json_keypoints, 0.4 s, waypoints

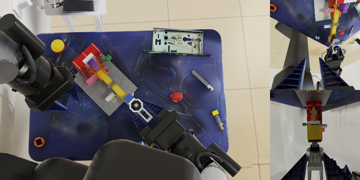R 263 29 217, 47 85 -26, -88 48 0, 38. L 209 187 338, -10 -34 -93, 83 -54 11, 34. Camera 138 -1 1166, 18 5 -98, 28 -96 0
{"right": {"points": [207.0, -72.9, 247.4, 288.2, 14.8, 216.6, 237.4, 42.7, 216.5]}, "left": {"points": [221.3, 228.5, 449.6, 231.6, 172.5, 340.5, 186.4, 202.1, 334.6]}}

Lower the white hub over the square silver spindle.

{"right": {"points": [206.2, -73.0, 243.3, 270.5, 23.9, 212.1, 253.0, 33.5, 212.1]}, "left": {"points": [221.0, 228.4, 449.6, 231.3, 172.7, 340.5, 186.5, 201.9, 334.6]}}
